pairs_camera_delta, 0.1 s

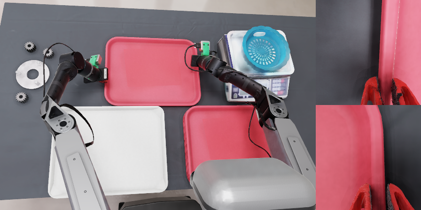R 192 -220 1118, -12 -34 93, 99 1 14, 10. L -237 -106 1029, 29 19 94, 96 -11 -27, 9. Camera 1010, 13 -27 -95

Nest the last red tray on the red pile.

R: position x=+2 y=-2 z=-9 rotation rx=+0.0 ry=+0.4 rz=-0.1 grip=-10 | L: position x=+1 y=-2 z=-8 grip=-9
